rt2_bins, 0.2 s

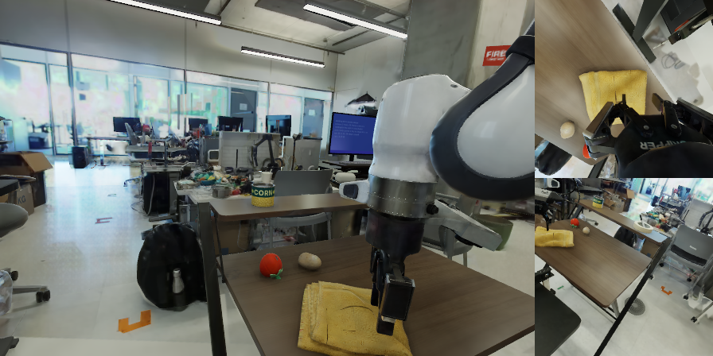R 509 191 65, -1 0 -100, -80 60 1, 60. Camera 252 505 335, 90 -39 -18, -38 -92 6

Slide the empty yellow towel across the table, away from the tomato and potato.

0 128 128 119 128 128 128 82
